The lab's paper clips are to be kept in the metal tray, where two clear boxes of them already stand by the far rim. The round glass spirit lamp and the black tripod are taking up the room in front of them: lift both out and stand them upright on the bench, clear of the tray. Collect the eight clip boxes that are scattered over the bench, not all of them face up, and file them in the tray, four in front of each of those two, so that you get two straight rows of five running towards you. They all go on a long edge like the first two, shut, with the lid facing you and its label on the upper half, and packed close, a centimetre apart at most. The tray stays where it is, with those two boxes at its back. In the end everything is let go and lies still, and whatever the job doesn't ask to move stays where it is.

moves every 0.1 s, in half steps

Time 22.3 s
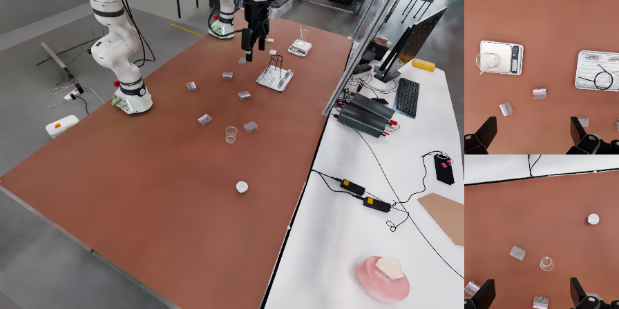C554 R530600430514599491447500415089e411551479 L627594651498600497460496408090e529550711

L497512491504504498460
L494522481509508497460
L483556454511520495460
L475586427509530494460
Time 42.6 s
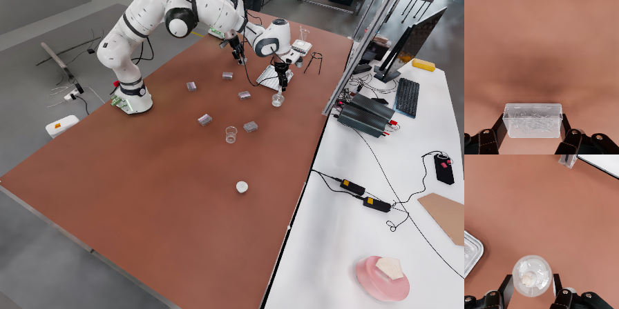C554 R589684507530596502510498401051e456590489 L538714623548585479540500592066e523556688

R391456423466572508538 L506426487514492500460
R377478418463578501538 L509418477522490500490
R367498411462578491535 L510426471528486505490
R360508407464578485526 L513440470532482507490
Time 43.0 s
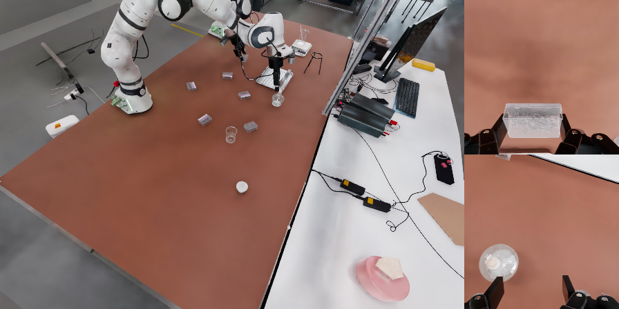C554 R577679495526592472472479406078e449579497 L540705620548587494531490595066e518553692

R360520404466574475516 L512456472534480518490
R363528406469568467507 L510468471535478526490
R363546409473562458500 L509480470535474541490
R361560412477556453500 L508490467533472551490
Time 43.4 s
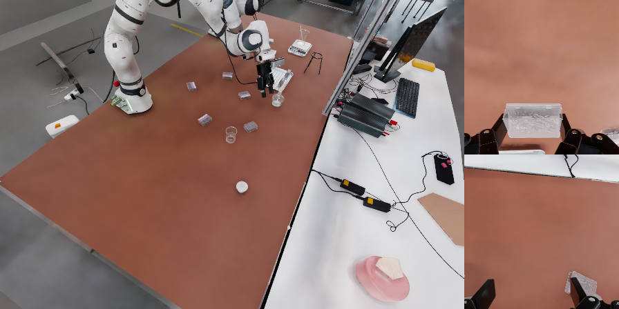C554 R565683482527582449442471424089e443574504 L542699616540591511520479596066e519553692

R362574415485550448500 L503500463529470564490
R366580420488544446500 L501506460524470572490
R393560444497532459500 L495508468516480555490
R407560451500526464500 L493510464509480564490
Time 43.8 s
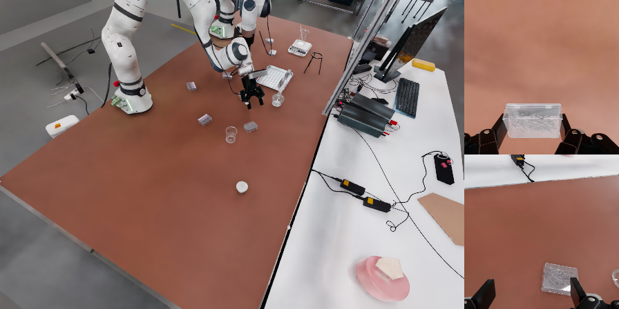C554 R549695470535567434420484442089e439572511 L545698612506596527510472596066e530559687

R419564452502522462500 L487510462505476574490
R433564456501518467500 L486508457497472590490
R440564464501514474500 L497510452488468599490
R457546478503510485500 L500514447477466605490
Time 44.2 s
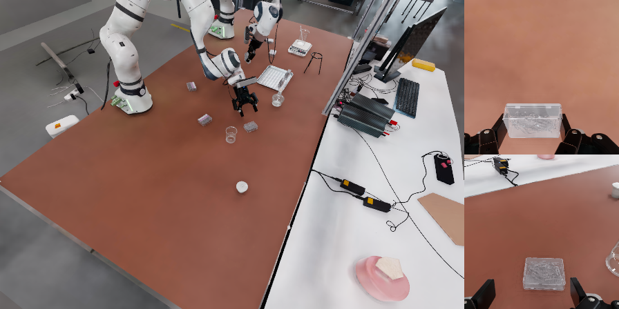C554 R542703464540561431415497448089e440575515 L544699609464590524504476597066e545567686

R471526490502508489500 L500518444468462607490
R479512495503506495500 L496520442462464598490
R483504496 L493520442459466588490
R482504495 L492516448464474567490
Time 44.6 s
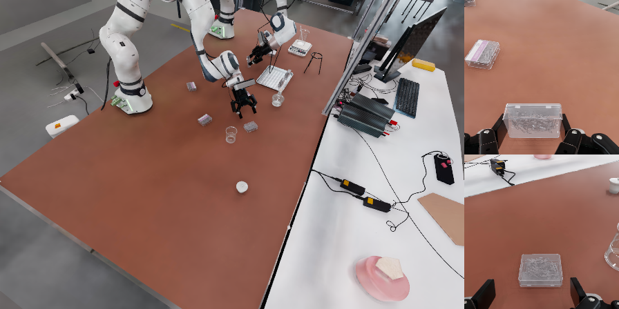C554 R541705463540560431414499449089e440576517 L546704604425567501493491599066e564581691

R482504495 L490510454472480548490
R482504495 L490502462481490531490
R484504499 L490492469488496518490
R488500499 L491484474492500509490
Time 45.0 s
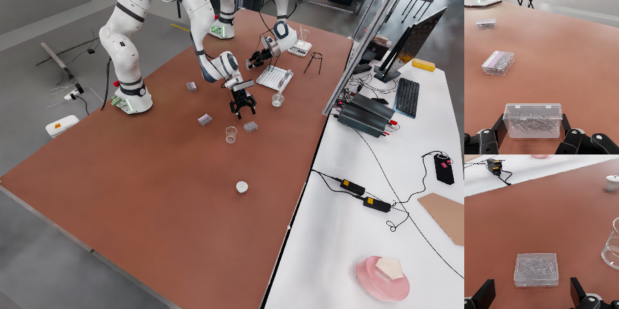C554 R539706463539561431413500450089e440576517 L545707601416554491487497599066e573590693

R493498503 L494482481494500505490
R496496502 L496482488495500504490
R499494502 L496486492
R499494502 L497488493
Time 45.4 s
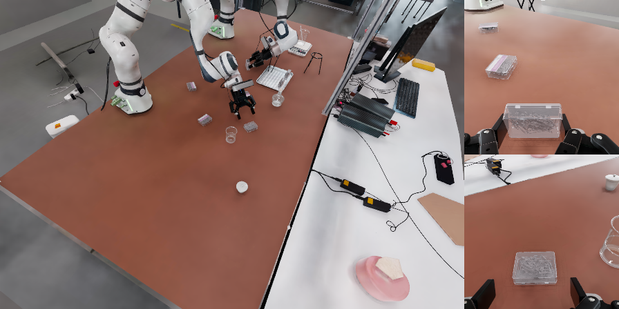C554 R539706463539561431413500450089e440576517 L545706599416553490487499599066e573591693

R500496500 L498490496
L501494498
L502498501
hold
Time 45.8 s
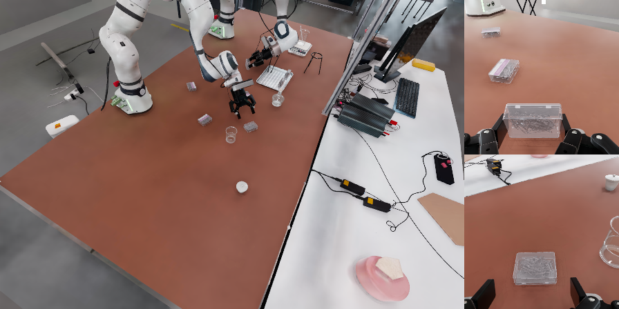C554 R539705463539561431413500451089e440575516 L545704599415552489487500599066e573591693

L501502503
L501502503
hold
hold
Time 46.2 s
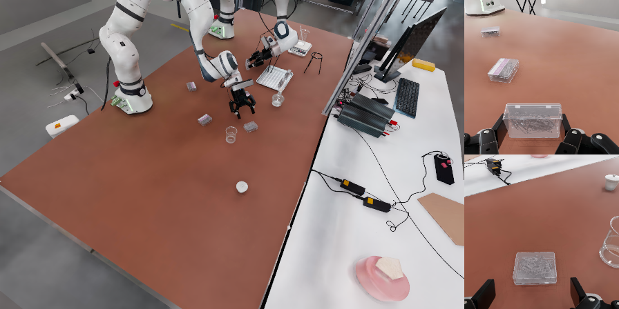C554 R539705463539561431413500451089e440575516 L544705599415552489487500599066e572591693

hold
hold
hold
hold
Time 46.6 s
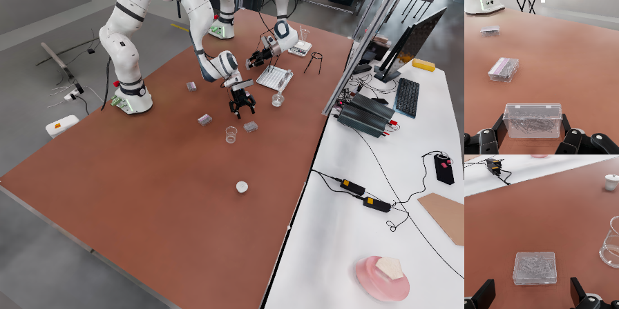C554 R539705463539561431413500451089e440575516 L545704599416552489487500599066e572590693

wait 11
R506508492 L500506500
R511516483 L500512500
R518526474 L500522500
R524534468 L501532498
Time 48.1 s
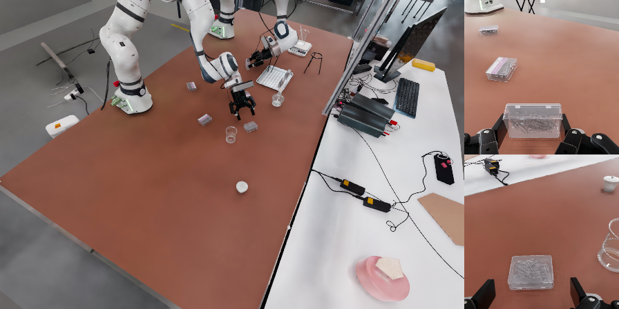C554 R539706460538561430413499451089e441576516 L545705600415552490487499599066e572590693

R526534476 L501534496
R525530485 L500532493
R519522496 L501528488
R517516504 L502522487
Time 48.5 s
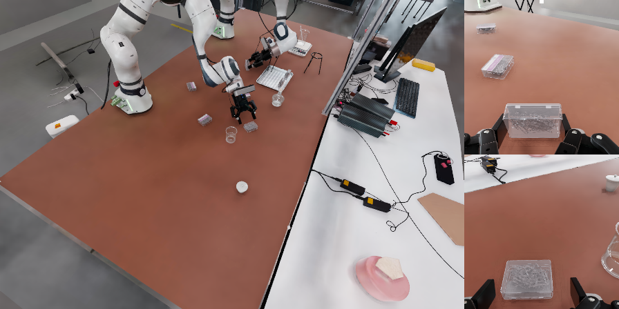C554 R540709456538560430413498451089e444579515 L544707601415552490488498599066e572591692

R514512507 L503520485
R513510506 L506518485
R511508505 L506518485497498498524
R511508505 L505516486498498499524
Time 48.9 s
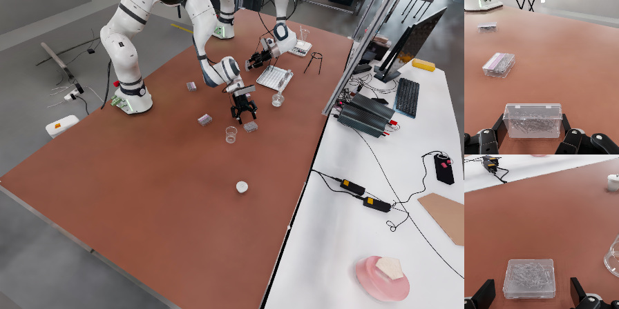C554 R541709457538561430413498450089e444580515 L544708600415552489487499599070e573592692

R513512499 L503506492498500499524
R513516492 L504496498498500499516
R513518485 L504480505498500499507
R512520482 L503464509
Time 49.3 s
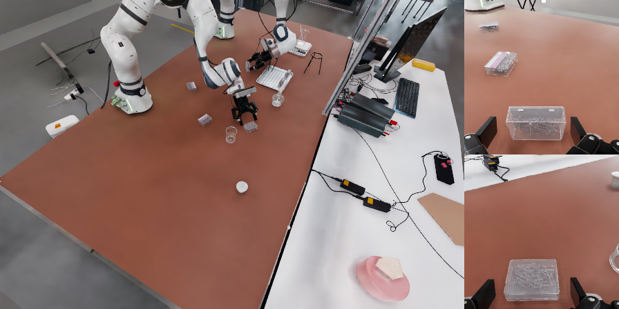C554 R542711456539561431413499450089e445581515 L545709599415552489486500599090e573593692

R511516483 L507452512501502491500
R511514488 L510442517502502482500
R509508494499500497460 L505444513507502461500
R508504498499500497460 L498448511512500440500
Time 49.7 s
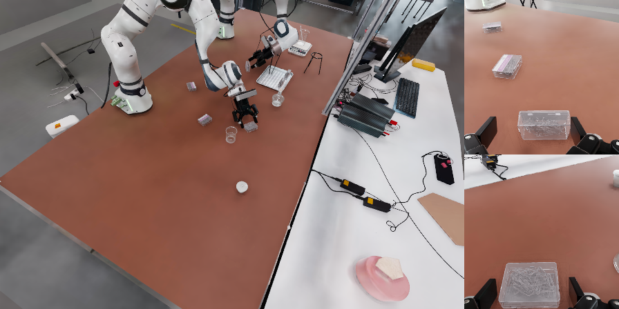C554 R543713454539561431413499450086e447584515 L546705597418556488487503599090e571589693

R504492501499500497460 L489460517517500422500
R503482502501500498460 L480470525519500411500
R502464501508504503460 L479476534520498407500
R499448502517506507460 L485480540519496404500
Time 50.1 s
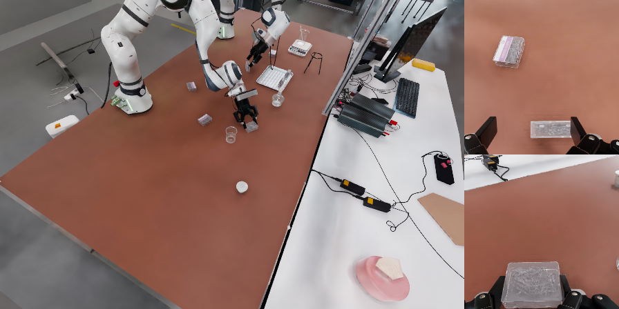C554 R545713454539561431413500450067e447583513 L543701593448585492489502599090e553571690

R494442501540516520460 L494482544518496406500
R490446500556522528490 L501482544516494406500
R489452502554518527490 L506482541512494433500
R489460502566520528490 L505480535508492435500
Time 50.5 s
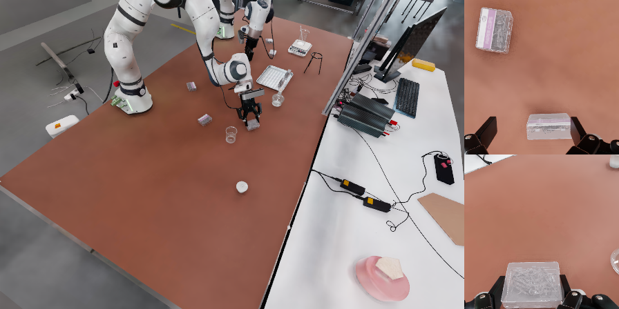C554 R546708453525579444408501460066e446576499 L541700595488599499490500600090e534560687

R484472506573524531490 L511484534509492431500
R481486514586528534490 L510488531508492428500
R484490516591528533490 L497486525507494432500
R486490520597526528490 L497486525506494448500
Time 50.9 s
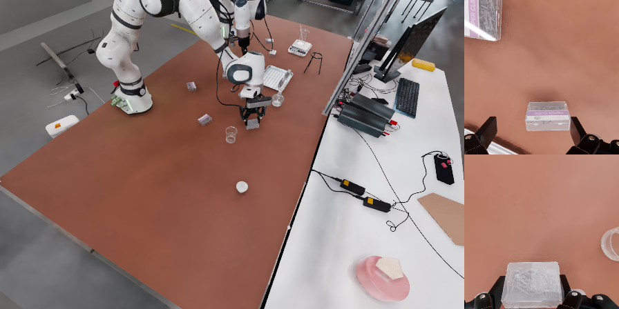C554 R544705451506598479403501476066e444573479 L540700595521598502490500600090e524558685

R490494525600526524490 L508484527507492461500
R499502530601526518490 L521484526504492476500
R505508535604526515490 L526486525503492485500
R512514540596524508490 L527488524502494489500
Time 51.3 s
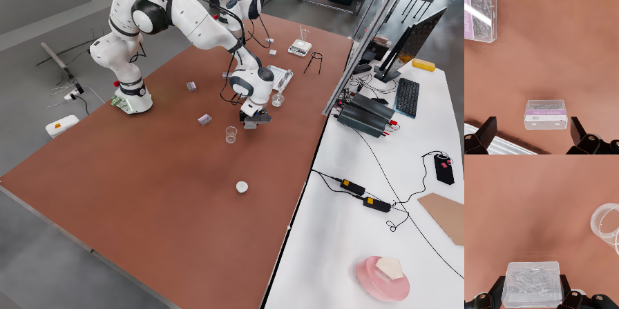C554 R541704450498596526400500494067e443579462 L539699596531595502489501599090e521558683

R516514540587520504490 L525488524504494491500
R518512541568514500490 L517490524503494492500
R518506544553508500490 L511490520503496495500
R517500546534502499490 L504492515
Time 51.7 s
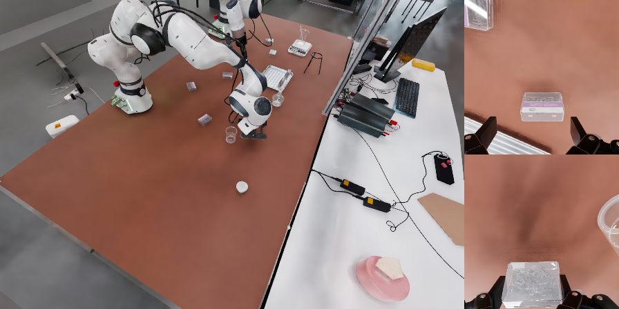C554 R542707449502584554400500504067e443588449 L542698597533594504487500599090e521558684

R517494546523498499490 L501496513
R513490545516496499490 L499500509
R508486542514496500490 L497502505
R503486538512496501490 L496502502
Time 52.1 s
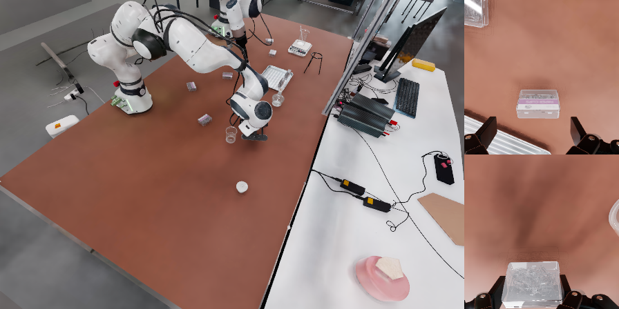C554 R543707451503583556400501504067e444591448 L542697599534594505487500599090e520557685

R501488534512496501490
R500490536512496501490
R500494529509498501490
R501498520
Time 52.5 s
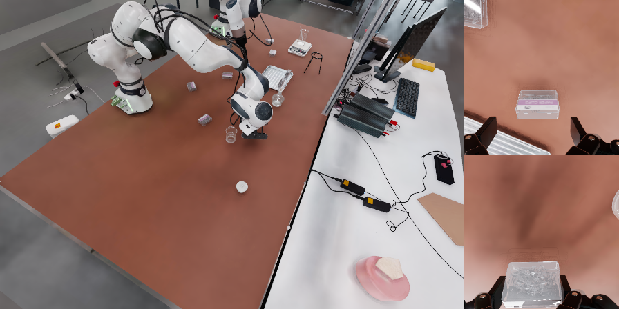C554 R543706454502580560400500503067e444591448 L542697599534594505487499599090e520557685

R500500510
hold
R498502496
R497502493
